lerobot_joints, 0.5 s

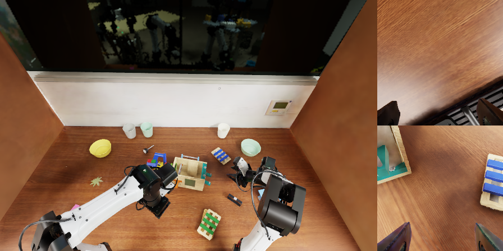R joints -27 105 57 -27 -54 -75, 372 -283 84, 50 65 -57, 81 -59 3, 50. L joints -45 84 72 -78 0 -10, 173 78 163, -2 0 -100, -57 -82 1, 64. Camera -57 -32 886, 69 -3 -73, -1 -100 3
{"right_j1.pos": -26.9, "right_j2.pos": 105.2, "right_j3.pos": 57.4, "right_j4.pos": -26.9, "right_j5.pos": -54.0, "right_j6.pos": -74.6, "right_grip.pos": 53, "left_j1.pos": -45.3, "left_j2.pos": 84.1, "left_j3.pos": 72.1, "left_j4.pos": -78.2, "left_j5.pos": 0.0, "left_j6.pos": -10.3, "left_grip.pos": 68}

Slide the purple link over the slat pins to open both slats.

{"right_j1.pos": -35.2, "right_j2.pos": 109.9, "right_j3.pos": 65.9, "right_j4.pos": -27.8, "right_j5.pos": -48.1, "right_j6.pos": -72.1, "right_grip.pos": 56, "left_j1.pos": -45.3, "left_j2.pos": 84.1, "left_j3.pos": 72.1, "left_j4.pos": -78.2, "left_j5.pos": 0.0, "left_j6.pos": -10.3, "left_grip.pos": 68}
